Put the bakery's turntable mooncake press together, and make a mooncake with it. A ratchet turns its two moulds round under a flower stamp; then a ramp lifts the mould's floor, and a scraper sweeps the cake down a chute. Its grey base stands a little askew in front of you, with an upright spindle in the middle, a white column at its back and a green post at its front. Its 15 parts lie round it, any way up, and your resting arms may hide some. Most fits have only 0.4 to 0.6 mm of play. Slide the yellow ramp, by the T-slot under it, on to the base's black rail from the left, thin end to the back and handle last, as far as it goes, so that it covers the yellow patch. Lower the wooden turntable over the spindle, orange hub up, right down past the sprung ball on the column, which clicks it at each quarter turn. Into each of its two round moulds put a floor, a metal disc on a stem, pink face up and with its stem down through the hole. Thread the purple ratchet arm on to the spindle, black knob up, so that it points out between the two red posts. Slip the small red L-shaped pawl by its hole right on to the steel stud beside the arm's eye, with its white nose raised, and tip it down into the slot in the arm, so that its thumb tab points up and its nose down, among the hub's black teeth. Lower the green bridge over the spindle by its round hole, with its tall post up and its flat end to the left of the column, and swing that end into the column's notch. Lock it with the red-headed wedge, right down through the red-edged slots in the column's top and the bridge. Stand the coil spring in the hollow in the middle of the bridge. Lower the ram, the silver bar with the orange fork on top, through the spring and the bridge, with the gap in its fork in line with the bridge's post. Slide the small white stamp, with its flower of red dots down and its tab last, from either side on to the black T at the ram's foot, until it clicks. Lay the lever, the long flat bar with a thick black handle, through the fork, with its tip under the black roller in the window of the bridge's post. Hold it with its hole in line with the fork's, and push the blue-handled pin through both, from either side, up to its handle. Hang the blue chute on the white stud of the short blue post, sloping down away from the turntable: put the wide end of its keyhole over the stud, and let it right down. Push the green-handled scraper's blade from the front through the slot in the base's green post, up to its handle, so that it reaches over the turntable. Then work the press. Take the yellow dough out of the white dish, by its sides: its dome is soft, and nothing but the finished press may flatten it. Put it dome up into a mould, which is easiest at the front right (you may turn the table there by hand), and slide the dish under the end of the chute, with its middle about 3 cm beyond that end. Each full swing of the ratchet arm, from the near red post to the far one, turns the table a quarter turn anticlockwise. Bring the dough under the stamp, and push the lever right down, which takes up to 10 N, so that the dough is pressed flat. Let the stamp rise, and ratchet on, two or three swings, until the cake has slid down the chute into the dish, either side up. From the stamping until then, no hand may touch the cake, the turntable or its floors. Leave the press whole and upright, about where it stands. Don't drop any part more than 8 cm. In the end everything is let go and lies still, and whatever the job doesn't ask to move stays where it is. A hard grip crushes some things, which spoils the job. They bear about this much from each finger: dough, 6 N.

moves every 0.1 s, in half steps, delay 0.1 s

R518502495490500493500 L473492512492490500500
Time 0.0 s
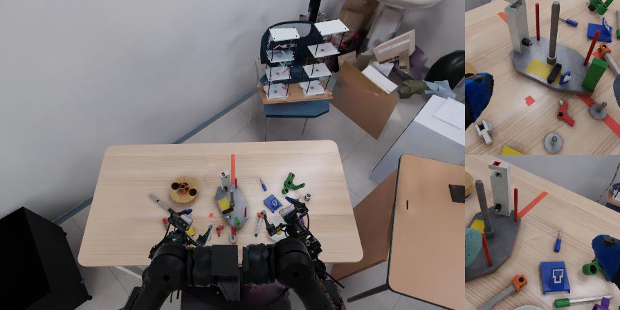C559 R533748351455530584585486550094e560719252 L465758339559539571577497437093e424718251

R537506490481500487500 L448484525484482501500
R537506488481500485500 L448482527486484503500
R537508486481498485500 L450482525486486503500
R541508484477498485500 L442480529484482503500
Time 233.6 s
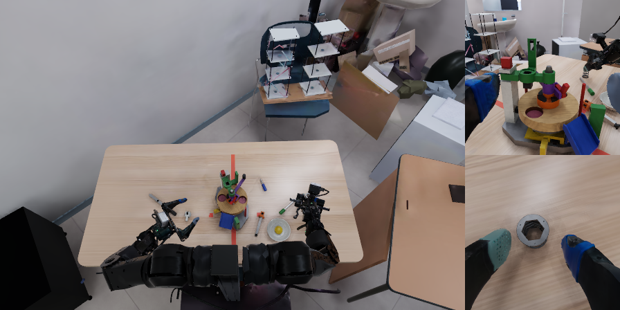C559 R581796376521575563595500469045e564728294 L459752348584485552553498415083e408716285

R501508512
R501508512
R501506510
R500504508
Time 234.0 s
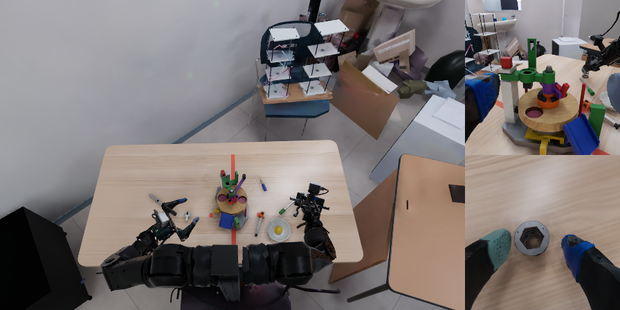C559 R581798377521575563595500469045e562729297 L459752348584485552553498415083e408716285

R500502504
R498502502500500500470
R498500502500500500470
R498500502500500502482
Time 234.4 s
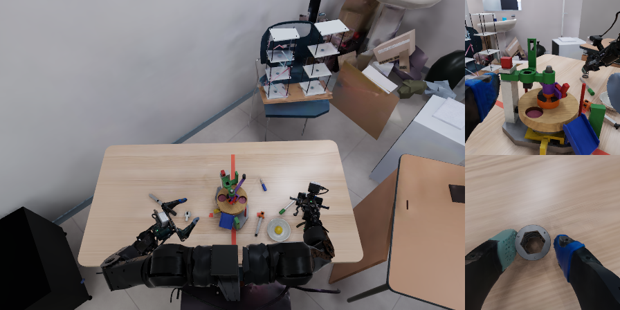C559 R581798378521575563595500469030e561729298 L459752348584485552553498415083e408716285

R500500500500500502488
R500500500500500500488
R500500500500500500488
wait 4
R500464500
R500428500
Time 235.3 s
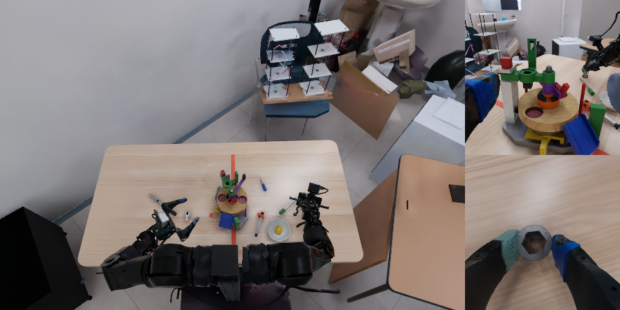C559 R581797378520575563595500469027e562728297 L459752348584485552553498415083e408716285

R506394500502494498490
R512386495500492496490
R512380495500492496490
R510380495500494496490
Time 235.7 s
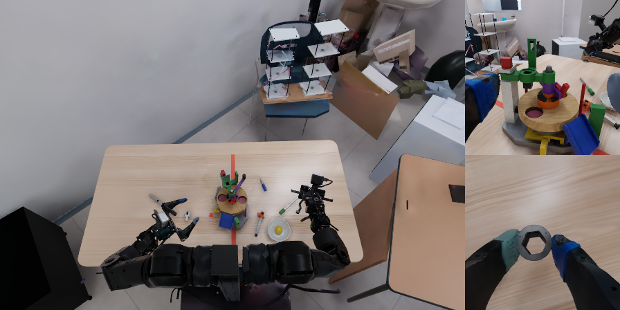C559 R580778379517575564596502472027e571722291 L459752348584485552553498415083e408716285

R508378496500492496490
R506378496502492496490
R486384499502490494490e527456492
R462394500500488494490e516468503
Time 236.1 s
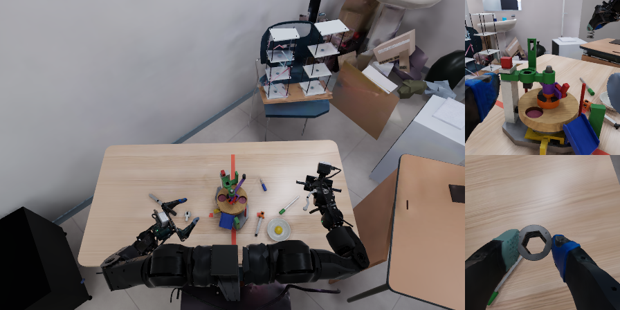C559 R579754379514575565597501477027e579712288 L459752348584485552553498415083e408716285

R438432504502486498490
R431460510504486498490
R428478506502488500490
R448486505504492500490
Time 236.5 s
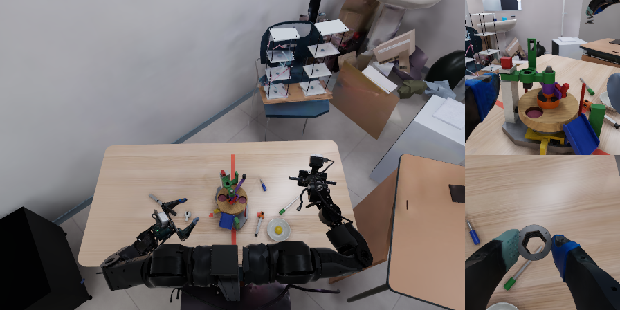C559 R568743378511575565599499485027e580710290 L459752348584485552553498415083e408716285

R445488509504492500490e481528517
R436496506502492500490e475538523
R413498507502488504490
R440496505502490504490
